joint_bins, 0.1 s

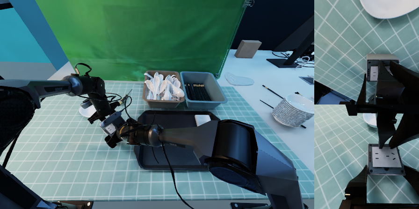R joints 63 132 -93 -40 15 47, 294 209 30, 44 53 -73, 78 -63 1, 88. L joints -7 106 -69 -1 56 -55, 340 258 50, -1 0 -100, 76 -65 0, 22. Camera 16 32 521, 68 -1 -73, 1 -100 2

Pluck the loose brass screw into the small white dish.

128 128 128 128 128 128 217 128 128 128 128 128 128 47
